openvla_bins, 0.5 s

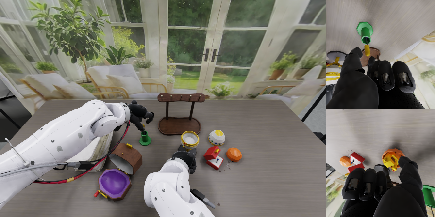R 74 245 579, -7 69 72, -60 55 -58, 47, tips -29 -121 209, -15 -175 204, -10 -118 108, 4 -116 107, 15 -113 96. L -84 77 641, 24 78 58, 38 -63 68, 31, tips -18 137 199, -5 165 187, -8 128 111, 4 125 96, 20 119 86. Camera 616, 0 -73 -68

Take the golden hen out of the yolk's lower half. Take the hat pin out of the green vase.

128 131 131 127 128 130 12 139 118 125 136 142 122 128 128 128 128 128 128 128 128 128 129 132 131 127 129 128 0 138 136 124 132 117 121 128 128 128 128 128 128 128 128 128
